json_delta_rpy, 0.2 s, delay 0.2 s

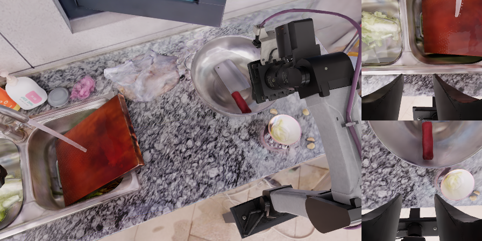R 283 -341 276, 50 -4 -86, -4 -100 2, 44. L 297 345 288, 59 5 -81, -6 -99 -10, 40. Camera 46 -25 859, 37 -13 -92, -34 -94 0

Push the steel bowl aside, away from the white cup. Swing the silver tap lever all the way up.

{"right": {"position": {"x": -4.9, "y": 17.2, "z": -47.5}, "rotation": {"roll": -0.4, "pitch": -5.5, "yaw": -6.6}, "grip": 0.45}, "left": {"position": {"x": 22.1, "y": -2.0, "z": -46.2}, "rotation": {"roll": 13.3, "pitch": -5.2, "yaw": -9.3}, "grip": 0.01}}
